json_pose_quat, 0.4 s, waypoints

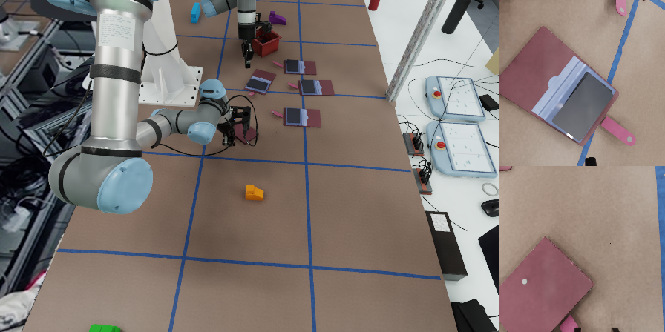R 307 -334 32, 16 17 -97, -1 -98 -18, 31. L 345 38 103, 5 -35 -94, 29 -89 35, 0. Camera 407 -1153 1001, -2 59 -81, 100 6 1
{"right": {"position": [0.307, -0.334, 0.032], "rotation": [0.089, -0.993, 0.012, -0.080], "gripper": 0.031}, "left": {"position": [0.345, 0.038, 0.103], "rotation": [0.180, 0.972, 0.149, -0.001], "gripper": 0.000}}

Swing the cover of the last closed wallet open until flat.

{"right": {"position": [0.319, -0.327, 0.032], "rotation": [0.179, -0.960, 0.183, -0.113]}, "left": {"position": [0.348, 0.073, 0.106], "rotation": [0.155, 0.972, 0.175, -0.003]}}
